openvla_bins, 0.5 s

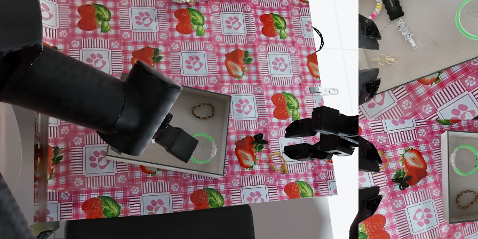R 277 56 881, -52 15 84, 15 -95 26, 23. L -123 33 819, -24 22 95, -48 82 -31, 32. Camera 858, 23 -22 -95

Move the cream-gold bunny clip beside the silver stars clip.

128 128 128 128 128 128 72 125 130 140 128 128 128 98
